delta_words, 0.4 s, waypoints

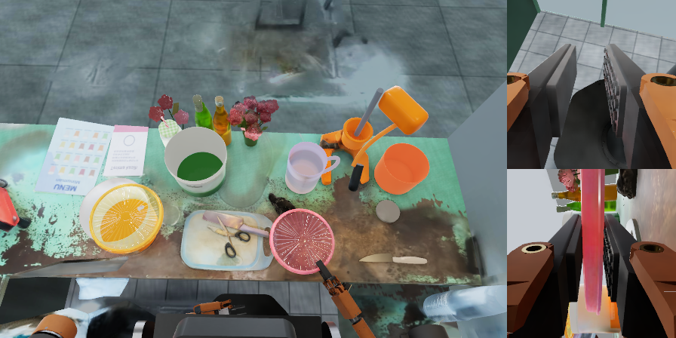R 252 1220 223, -52 -5 85, -7 100 1, 11. L -22 1321 81, 69 71 17, 24 -1 -97, 18. Camera 1291, 2 90 44, 100 -2 0

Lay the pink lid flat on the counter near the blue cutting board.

R right 49 down 27 near 77 tipnear 1 cw 10 tipright 4 close 11 L right 0 open 1
